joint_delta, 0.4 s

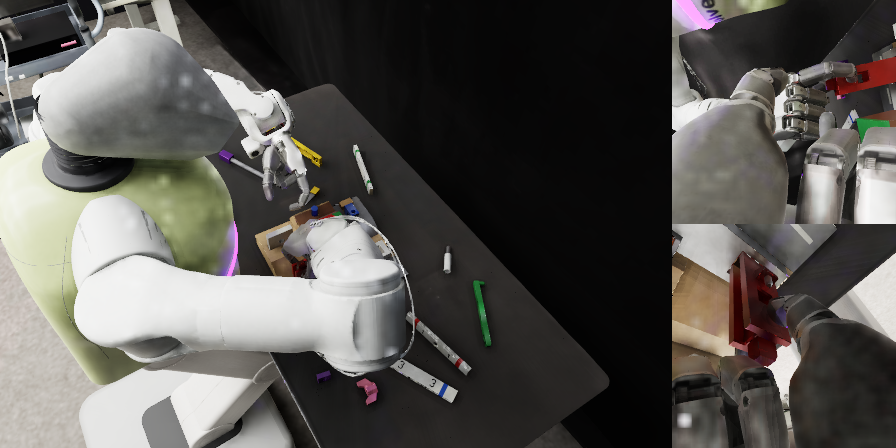R joints 111 -37 -50 111 -124 -15 23, 288 -67 102, -1 5 -100, -3 -100 -5, 22, tips -40 -77 198, -37 -106 197, -20 -74 103, 1 -77 96, 20 -84 87. L joints 68 -60 5 101 -50 39 1, 311 65 190, -70 -63 -34, 68 -43 -59, 45, tips -49 66 202, -47 120 202, -20 74 102, 0 76 96, 18 82 86. Camera 68 -598 1023, 30 52 -80, 86 -50 0

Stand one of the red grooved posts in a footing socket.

R493505497495496496494478i500500500 L500500500500500500500503t500500500i500500500
